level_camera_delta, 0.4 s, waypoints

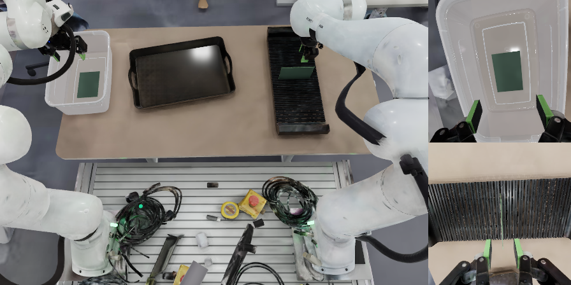R 297 869 709, -2 100 0, 2 0 -100, 35. L -514 876 710, -1 99 11, 100 0 7, 84. Camera 1038, -1 92 40, 100 2 0

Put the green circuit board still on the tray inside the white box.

R500500500500500500500 L500492500499500501501
